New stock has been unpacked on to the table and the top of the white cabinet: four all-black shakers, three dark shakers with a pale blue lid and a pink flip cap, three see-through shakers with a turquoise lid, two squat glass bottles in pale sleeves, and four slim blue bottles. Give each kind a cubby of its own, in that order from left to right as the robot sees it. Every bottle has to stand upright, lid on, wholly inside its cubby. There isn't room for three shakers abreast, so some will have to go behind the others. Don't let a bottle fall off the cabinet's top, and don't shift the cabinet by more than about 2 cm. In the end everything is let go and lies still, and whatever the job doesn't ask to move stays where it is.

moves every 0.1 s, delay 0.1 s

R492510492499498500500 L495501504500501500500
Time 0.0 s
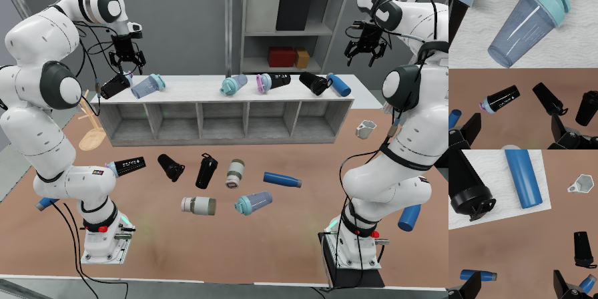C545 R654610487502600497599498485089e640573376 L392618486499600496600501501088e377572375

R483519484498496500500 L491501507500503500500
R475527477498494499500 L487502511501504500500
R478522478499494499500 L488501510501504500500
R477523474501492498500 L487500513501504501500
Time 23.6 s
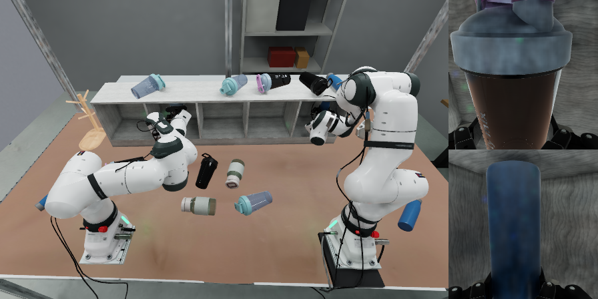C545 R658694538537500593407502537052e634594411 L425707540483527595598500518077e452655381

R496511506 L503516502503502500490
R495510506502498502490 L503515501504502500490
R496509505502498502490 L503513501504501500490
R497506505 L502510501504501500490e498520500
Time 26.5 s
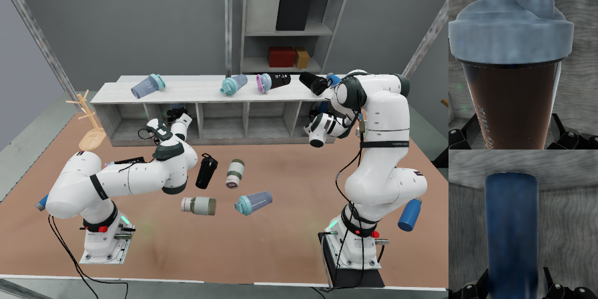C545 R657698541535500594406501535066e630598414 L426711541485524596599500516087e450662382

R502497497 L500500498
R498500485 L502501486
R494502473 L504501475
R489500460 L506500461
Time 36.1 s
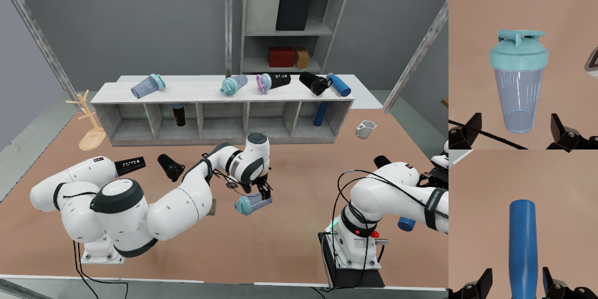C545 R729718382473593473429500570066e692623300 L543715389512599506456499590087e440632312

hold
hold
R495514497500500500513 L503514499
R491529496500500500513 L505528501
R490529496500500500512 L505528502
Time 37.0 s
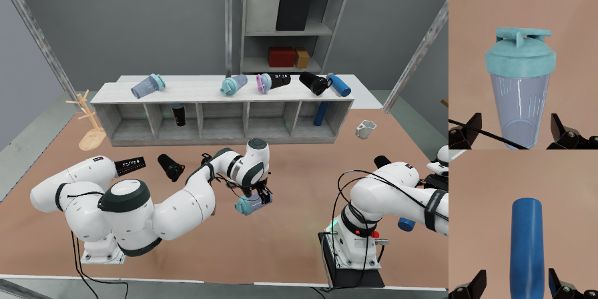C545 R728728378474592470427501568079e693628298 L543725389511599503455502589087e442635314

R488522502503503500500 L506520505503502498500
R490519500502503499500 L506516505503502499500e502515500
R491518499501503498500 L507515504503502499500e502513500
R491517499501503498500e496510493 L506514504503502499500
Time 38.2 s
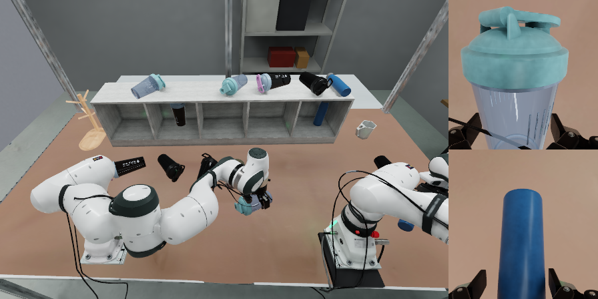C545 R725739377474592472427500568079e693637295 L545737390510599504455501589087e444642316

R493505500500503499500 L505502503502502498500
R493505500500503499500 L504502503502502498500
R494504500 L503502502
R497503500 L502502502
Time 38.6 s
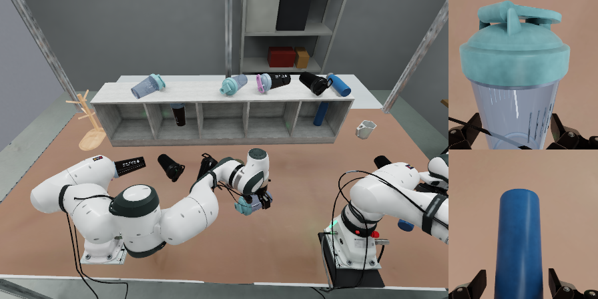C545 R724740377473592473428500569079e692637295 L545737390512599505455501589087e444643316

R499501499
Re498501498
R501499498e499500499
hold
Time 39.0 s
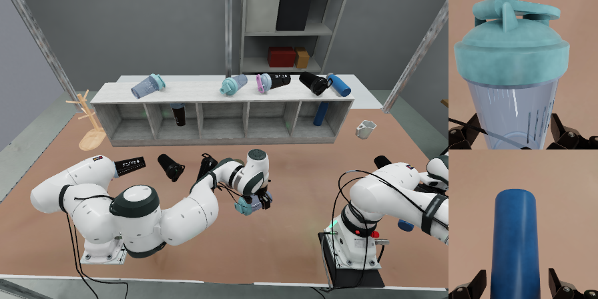C545 R723740377474593473429500570079e692637294 L546738391512599506457500590087e444643316

hold
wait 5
R500499499500500500460 L500499499500500500460
R500499499500500500460 L500499499500500500460
R500499499500500500460 L500499499500500500460
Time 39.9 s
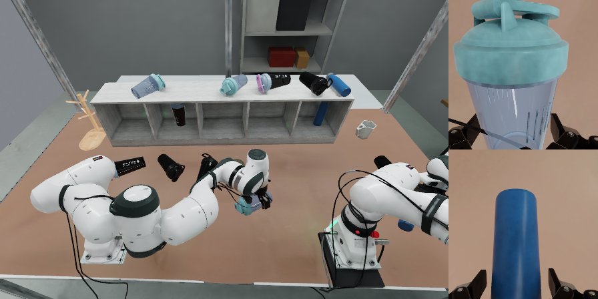C545 R723740377474593473429500570070e692637294 L546738391512599506457500590080e444643316

R500499499500500500460 L499499499500500500460
R500499499500500500460 L499499499500500500460
R500499500500500500460 L499499499500500500460
R500499500500500500460
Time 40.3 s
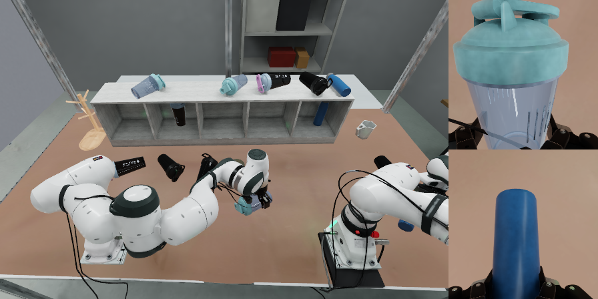C545 R723740377474593473429500570052e692637294 L546738391512599505457500590075e444643316

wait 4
R500492501 L499489499
R500484501 L499480499
R499470501 L499466500501501501490
R497459501 L497455499502502503490
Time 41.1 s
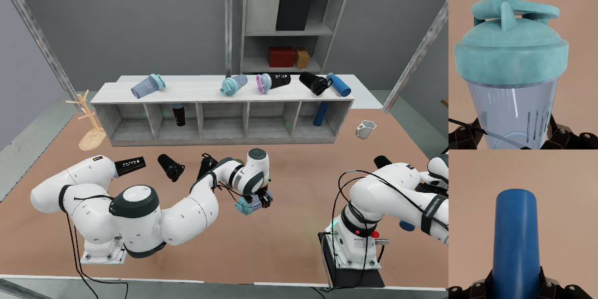C545 R724738377475593473428501570052e691636294 L547735391513599506457500590075e444643315

R490456510507499499490 L491458503504506507490
R486458519512497497490e476497481 L487465508507510511490
R483469519512497497490e477502481 L487476509506510511490
R478477527514495498490 L486483515507510512490
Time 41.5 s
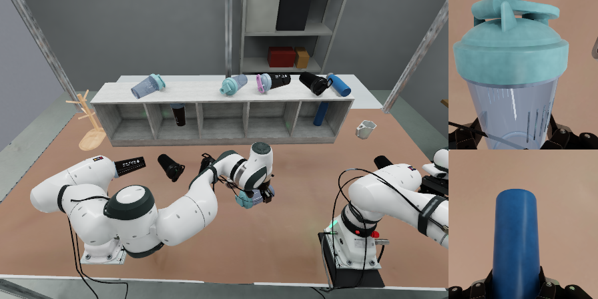C545 R724725379480595476428502569052e687634291 L547725393510599512463493593075e443641314

R475482538517494498490 L485485520507511514490
R475484544518494499490 L485486524507511514490
R474484548519493499490 L485485530508511515490
R474484549519492499490e493509493 L485485535508511515490
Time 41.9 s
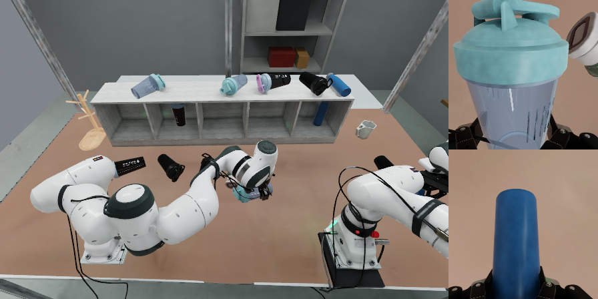C545 R719719387487598487424498565052e682635287 L544721396502598518475483595075e444640316

R475485549518492499490e495506495 L485485536509510515490
R474486548517492498490 L484486539509510516490
R473487548517491498490 L484486540510511516490
R474487547517491498490 L484487541510511516490
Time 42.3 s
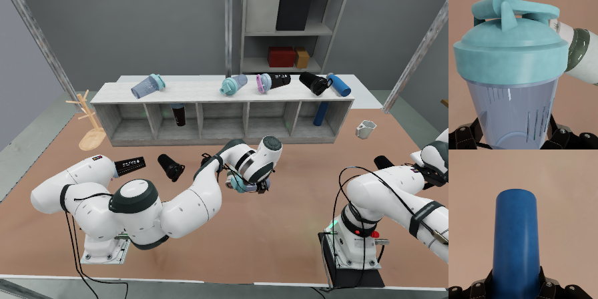C545 R713714399492600501420492559052e680637285 L541718405494597525489475596075e446640320

R474488548517491498490e501504500 L484487542510511517490
R474488549518491498490e502502501 L483486543511510517490e509504521
R475489548517491497490 L483486542511510517490e509503521
R475491546516491497490 L484485542510510517490
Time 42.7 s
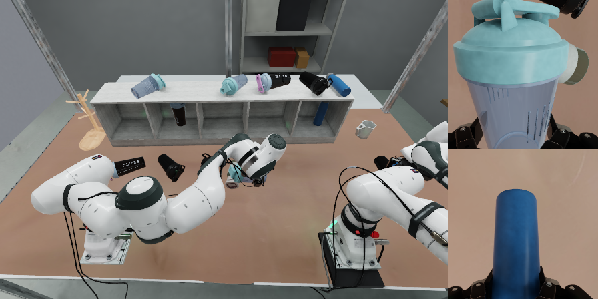C545 R705711412495599516415487551052e680638285 L537715415485593534504466594075e448642324

R474492547516491497490 L485485541509510517490
R473492548516491498490e513498509 L486486541509510516490
R470493550516491499490e517498512 L485486541509510517490
R469494551516491500490 L485486542510510517490
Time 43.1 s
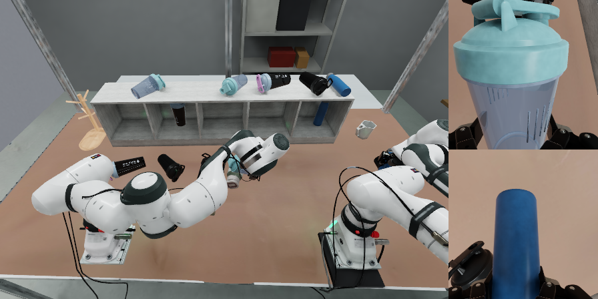C545 R699707424499595530410486542052e681638286 L534712424478588542519461590075e450642328

R470497548515491500490 L485485541510510517490e506504517
R469498548514491500490e526493521 L485485542511510517490e505504516
R468498548515491500490e527491524 L487485542510511517490
R470498546514491500490 L490486541510511515490
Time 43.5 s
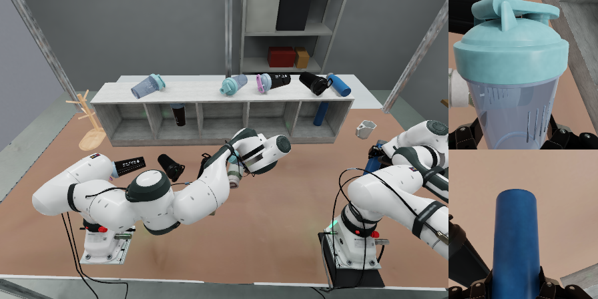C545 R691705437499590544406484531052e686640289 L530710434470580552534459584075e451644331

R469500543513491499490 L490486542510511515490
R469501543513491499490 L489487543510512516490
R469501541512491499490e531487534 L490487541510511516490e503505511
R468501541513490500490e532488537 L489488542511511516490e503504510
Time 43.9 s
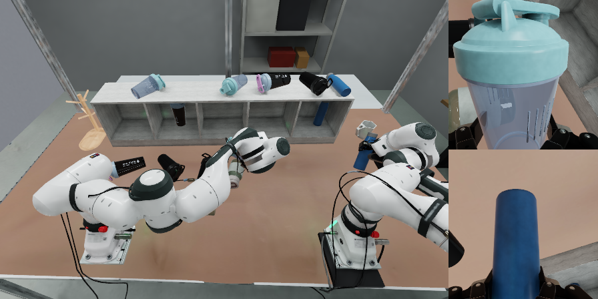C545 R683702449498582557404483521052e693641294 L527708443466573560548459577075e452646334

R469501541513490499490 L490489541511512516490
R474504539511491499490 L491489538509511515490
R473504540511490499490 L488489538509511516490
R471503542512489499490e533500548 L486490539510512517490
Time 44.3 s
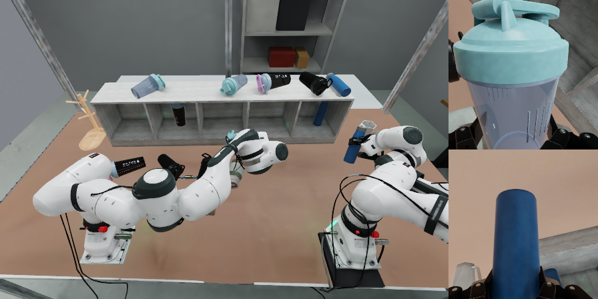C545 R674701459496574568402485510052e700642302 L525707452465563569562461568075e453648336

R472502540512489500490e530501547 L486491537510511516490e501502502
R470502541513489501490 L484493537510511516490e500501502
R469503540513488500490 L483495536509511517490
R471502537512489501490e524511547 L484495532507510515490
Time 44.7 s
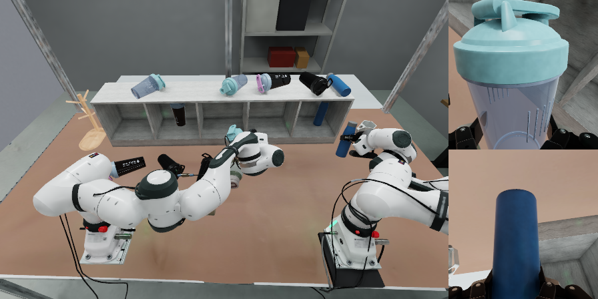C545 R665699470491564576401488498052e708644312 L523707462464552578575466557075e453651337

R468501538513487501490e523515549 L483495534507511516490
R466500540513486501490 L483496536508512518490e500503501
R470502534511487501490 L485496532508511516490e500500502
R471503533511487501490e515517547 L485499530507510516490
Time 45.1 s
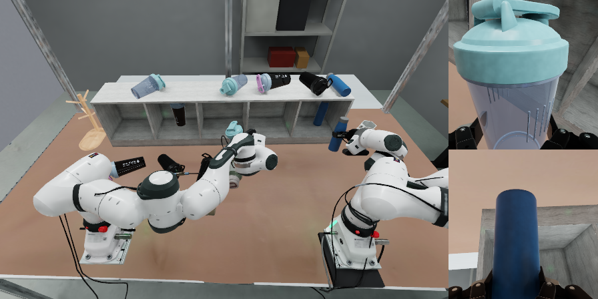C545 R657698479484554582401492486052e713648323 L519708470466543584585475547075e453653337

R472503530510487501490e512516544 L486499528506510515490
R475504527509488501490 L487497526505509515490
R479505522507490501490 L489496523505508513490e501497505
R483505519506490501490 L490495521505507512490e501495507
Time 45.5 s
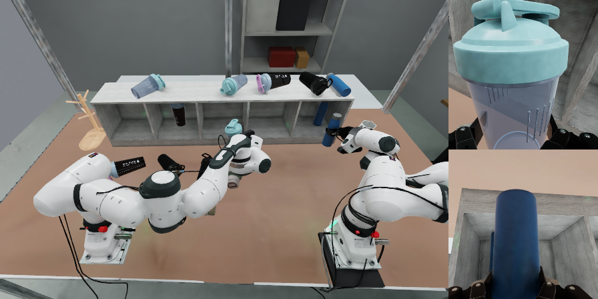C545 R650697486477546585403496476052e717651333 L516710477469535588591485538075e454654338

R485505515506490501490e505508527 L492496518504506510490
R488506513505491501490e504506524 L493496516503505508490
R489508512504491500490 L494495514502504507490
R489508511503492501490 L494495514502504507490e502488508
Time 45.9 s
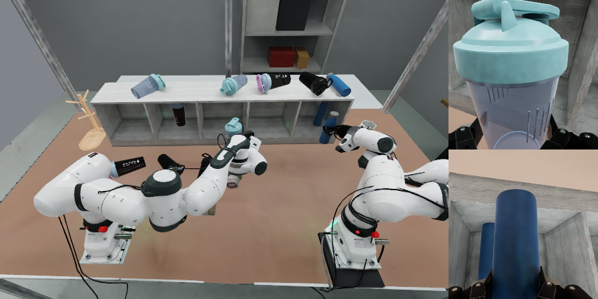C545 R647696490471542586405498469052e718653339 L514711481470530591594492533075e454655340

R488508510503492501490 L495495514502504508490e502487508
R488508510503491500490 L495497513502504507490
R490508509503492500490 L496497510501503504490
R492508507502494500490 L498496507
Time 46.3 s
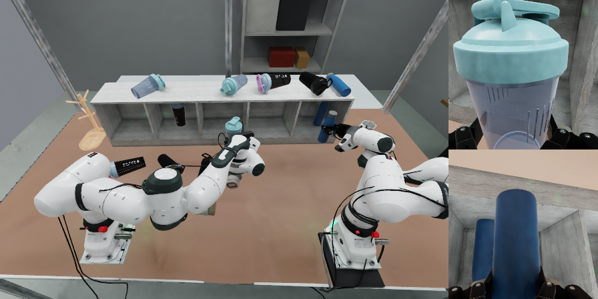C545 R646696492467539586406499465052e718653342 L513711485471525592595500530075e454655342

R493508505502495500490 L499494504e501484504
R494508503501495500490 L499494503e501484503
R494508503501495500490 L499495502
R494508503501496500490 L499495502
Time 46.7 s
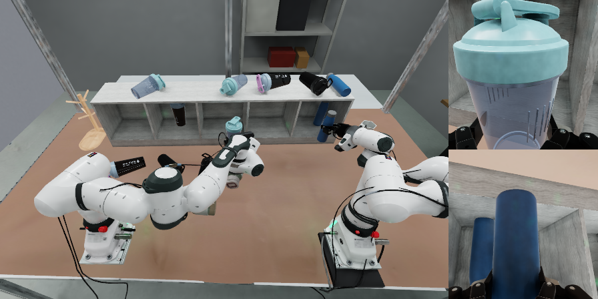C545 R645696493466538586407499464052e719654344 L513711486472524593596502529075e454654342

R495507503501496500490 L499495502
R496504503 L498497501
R498501502 L498498500
hold
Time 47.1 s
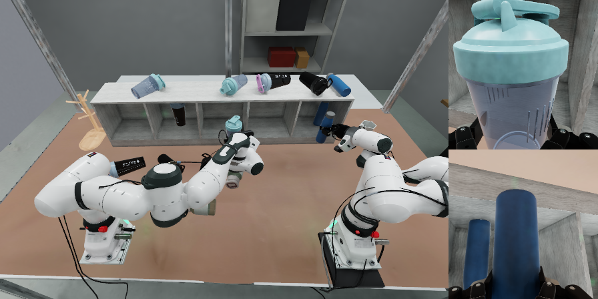C545 R644698493463538585408500460052e719655345 L513709486472525593596501528075e455651343

hold
hold
hold
hold
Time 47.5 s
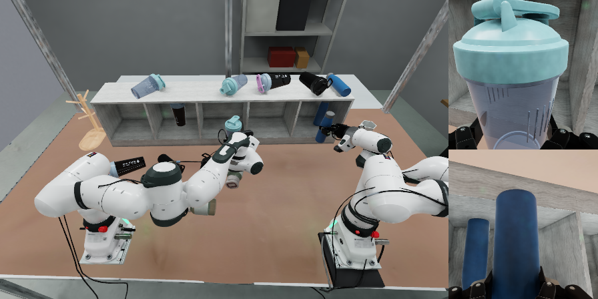C545 R643698494463537585408500460052e719655346 L512710486472525593596500529075e455650343

hold
hold
hold
hold
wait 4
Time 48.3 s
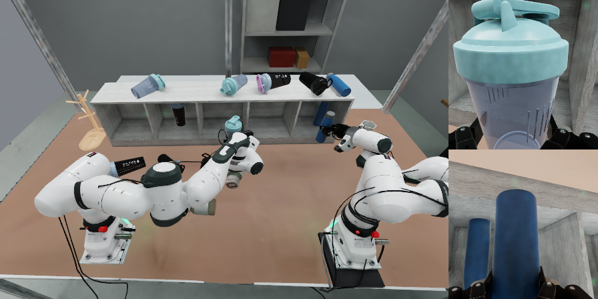C545 R644698494463537585408500460052e719655346 L513710486472525593596500529075e455650343

hold
hold
hold
hold
hold
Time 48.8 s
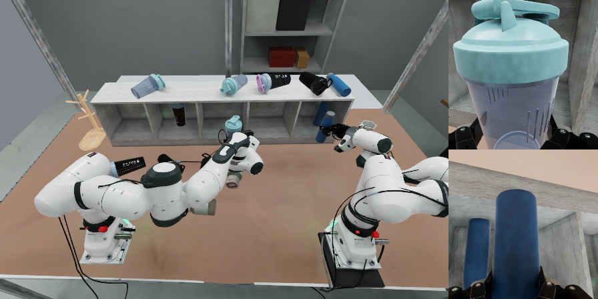C545 R644698494463537585408500460052e719655346 L513709486472525593596500528075e455651343

hold
hold
hold
hold
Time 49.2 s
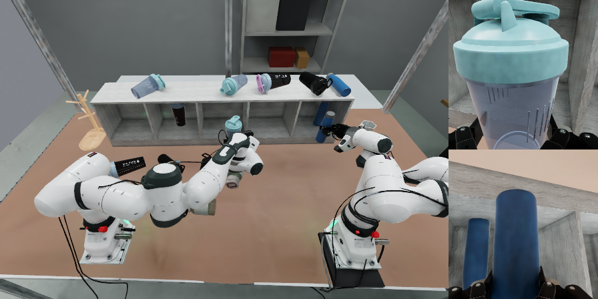C545 R644697493463537585408499460052e719655346 L513709486473524593596501528075e455651343

hold
R494500512 L496499514501500500490
R488500524 L492498529503500501490
R487500526 L492499531504500501490
R483500536 L491502540
R482501544 L493504545e503502537
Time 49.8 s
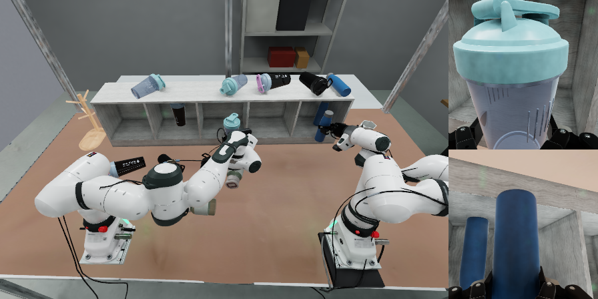C545 R642697496463538585409501460052e719655349 L510708491471521593596500529075e455653345

R482502548 L495504547e502498542
R480502552e494510556 L495504550
R479502553500501503490e492508558 L495506551497501499490
R481502552500501503490 L495505549497501499490
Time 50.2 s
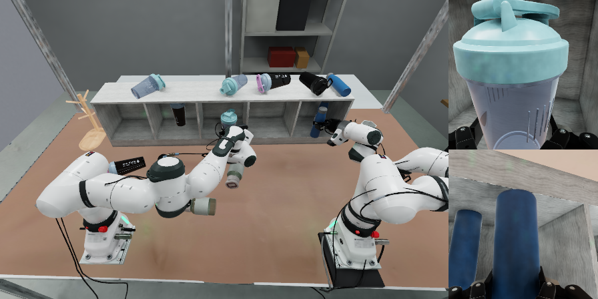C545 R637698506463539584409502459052e719657360 L505708504471518594596501529075e455654354

R481501553 L495505549
R482501553500502502490 L496505549
R483501551500502503490 L496505548
R482502550500502503490e482501550 L496504549e490500552
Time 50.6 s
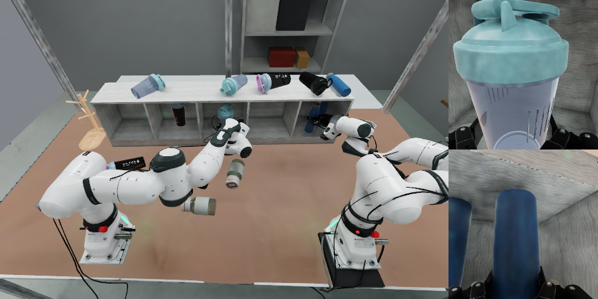C545 R631698518463539584409502458052e716657374 L501708518471519594596499530075e455655365

R482503548500502504490e481500549 L496503550e488500553
R483503545500502503490 L497502547
R487500537 L501500537498501498490
R490500531 L503499532
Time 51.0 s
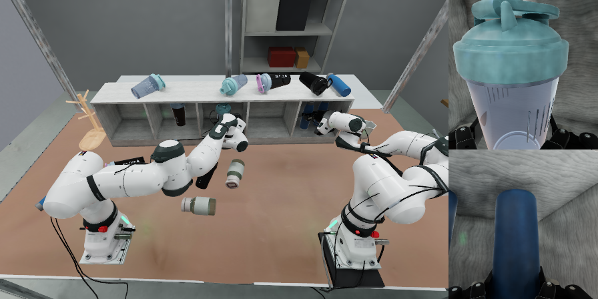C545 R627699529463540584409501459052e712657385 L497710531471519594596502529075e453656377

R493501527 L505500527
R494501524 L505501525
R494501522e488496521 L503500523e487497531
R493501519e489495520 L503499521e488495529
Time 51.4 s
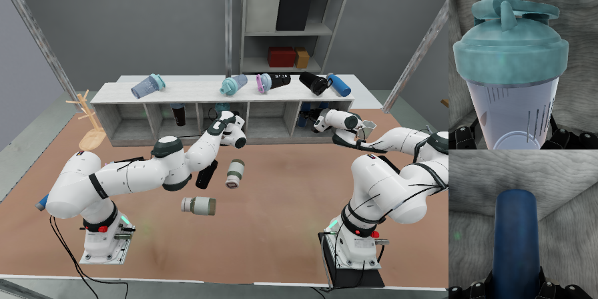C545 R625700535463540584408501460052e710657391 L496712537472520594596501529075e450658384

R493502516 L502497518
R493504514 L502495515499499497490
R495504511 L502496512499499496490
R496506509 L502499509499499496490
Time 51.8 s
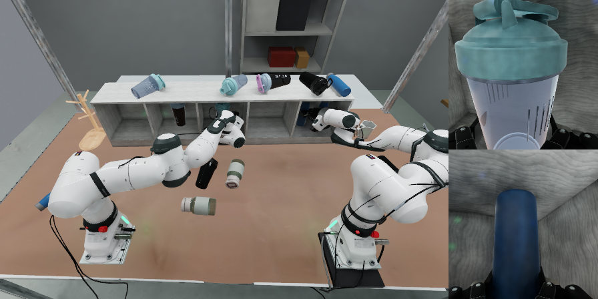C545 R624701537464540584408500460052e708657394 L496713541473519594596503527075e448659388

R496507508 L502502507499499497490
R496507508 L502503507499499497490e492494518
R495505508 L502503506499499497490e492494517
R495503508 L502503506498498496490
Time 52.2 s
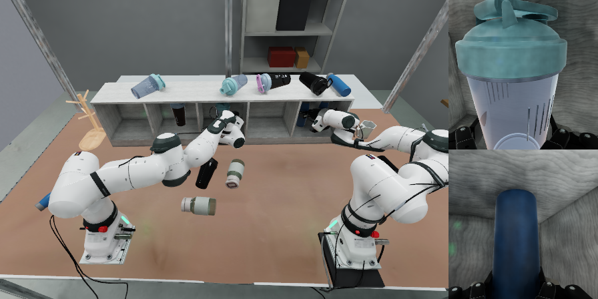C545 R624702538464540584408501460052e708657394 L496713541473517595596504526075e448659389

R495503508 L502504506496498495490
R495503508 L502504506496498495490
R495503508 L502504506496499495490
R496503506 L502504505496499495490
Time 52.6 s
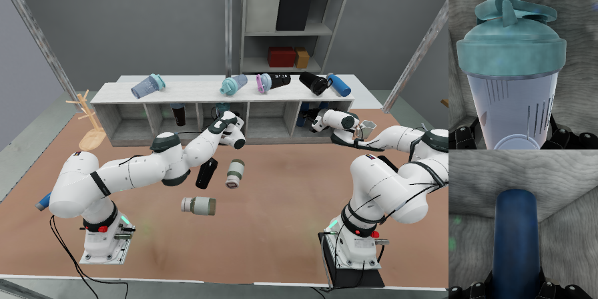C545 R624702538463539585408500460052e708657395 L496713542473516595596504527075e447659391

R498503503 L502504504496499495490
R499503501 L502503502497499496490
R501504499 L502503500497500498490
R501504498 L502503499
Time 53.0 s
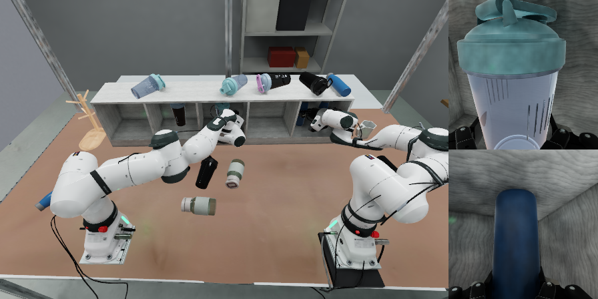C545 R623702540463538585408500460052e707658397 L496713543472519594596501528075e446658393

R501503498 L502503499
R501503498 L502503499
R501503498 L502503498
R501503498 L502503498
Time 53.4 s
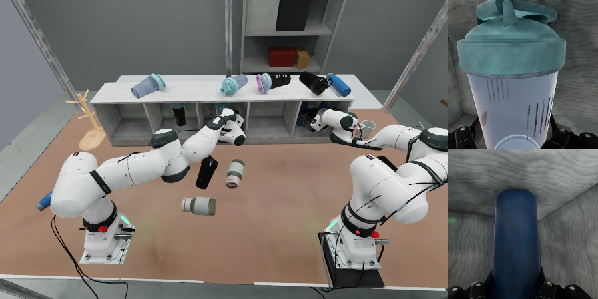C545 R623702540463538585408500460052e707658397 L496713543472520594596500528075e446657393

R501503498 L502503498
R501503498 L502503498
R501503498 L502503498
R501503498500500500515 L502503498499500500514
R501503498500500500515 L502503498499500500510
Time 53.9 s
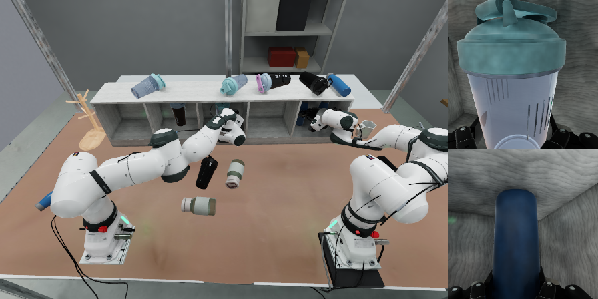C545 R623702540463538585408500460052e707658397 L496713543472520594596500528075e446657393

R501503498499500500515 L502503498499500500510
R501503499499500500511 L502502499499500500507
R501496501 L500493502
R501491502 L499488504
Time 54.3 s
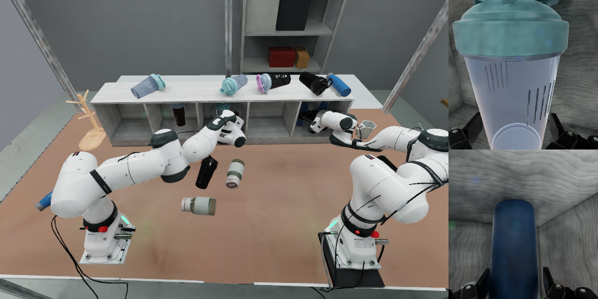C545 R623705539463539584408499460067e707659397 L497717542473522594596500528085e446658393

R502490502 L499488504
R501491502 L499491503
R501494501 L499495501
R501497499
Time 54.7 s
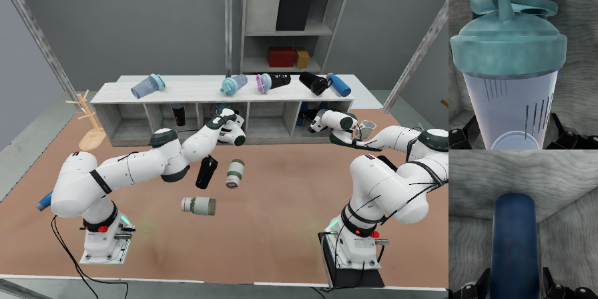C545 R623703540463538585408499460067e707659397 L497714543473521594596500528085e446657394

hold
R506501489 L503501487
R510501479 L507501475
R514500468 L511499461
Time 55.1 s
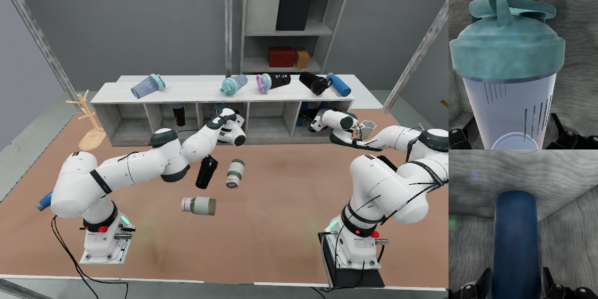C545 R624703540463538585408499460067e707659396 L497714542473521594596501527085e447657393

R515499458 L510498451
R513500458 L506496452
R513500455 L502494450501497499500
R513500454 L499492451501497498500
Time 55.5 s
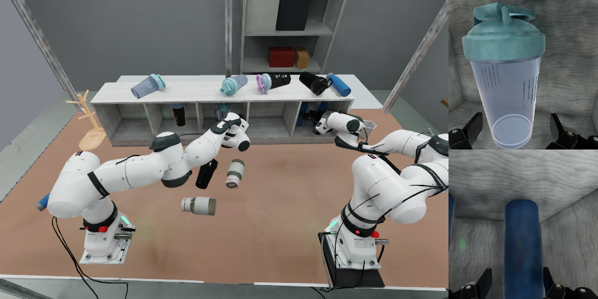C545 R629701532463537585408498461067e711658388 L504714531475521594597503525085e450654384

R513499452 L499492450501497498500
R509500460e513491464 L495493459501497498500
R510500459e512491462 L496493458501497498500
R510500457 L497493456501497498500
